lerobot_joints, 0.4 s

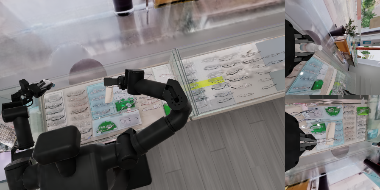R joints 42 -114 -28 -129 -57 36 20, 407 -246 109, 28 30 -91, 95 -20 23, 6. L joints -15 26 -2 -97 0 36 -60, 549 229 68, 53 -69 -50, -79 -61 0, 31. Camera 42 -313 1155, 24 -5 -97, -25 -97 -1
{"right_j1.pos": 42.3, "right_j2.pos": -114.1, "right_j3.pos": -27.9, "right_j4.pos": -128.8, "right_j5.pos": -57.0, "right_j6.pos": 36.0, "right_j7.pos": 20.4, "right_grip.pos": 5, "left_j1.pos": -15.0, "left_j2.pos": 26.5, "left_j3.pos": -1.6, "left_j4.pos": -97.0, "left_j5.pos": -0.1, "left_j6.pos": 36.3, "left_j7.pos": -60.4, "left_grip.pos": 29}

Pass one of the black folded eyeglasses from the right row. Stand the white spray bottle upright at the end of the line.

{"right_j1.pos": 54.0, "right_j2.pos": -126.4, "right_j3.pos": -42.0, "right_j4.pos": -128.2, "right_j5.pos": -70.8, "right_j6.pos": 40.1, "right_j7.pos": 8.9, "right_grip.pos": 0, "left_j1.pos": -14.8, "left_j2.pos": 26.3, "left_j3.pos": -1.9, "left_j4.pos": -94.2, "left_j5.pos": -0.2, "left_j6.pos": 33.4, "left_j7.pos": -60.0, "left_grip.pos": 52}
